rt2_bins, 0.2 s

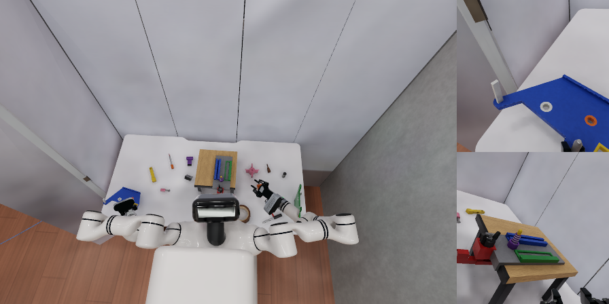R 323 -168 219, 66 67 -35, 73 -46 50, 28. L 196 531 88, 49 50 -71, 54 -82 -21, 8. Camera -178 -48 1465, 48 2 -88, 6 -100 0

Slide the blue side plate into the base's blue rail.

0 128 128 128 128 128 128 127 146 112 145 165 177 105 255
